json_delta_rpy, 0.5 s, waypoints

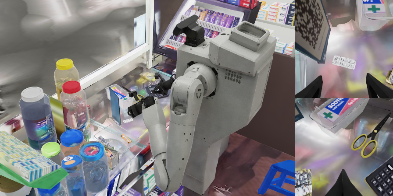R 438 -167 110, 74 34 -58, 42 -91 0, 0. L 426 66 105, 72 -17 -67, -23 -97 1, 60. Camera -562 1294 1275, 48 -67 -56, -81 -58 0

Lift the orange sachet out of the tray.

{"right": {"position": {"x": 0.0, "y": -0.1, "z": 0.0}}, "left": {"position": {"x": -82.8, "y": 134.6, "z": -35.0}, "rotation": {"roll": 4.2, "pitch": 14.9, "yaw": -1.0}, "grip": 0.41}}
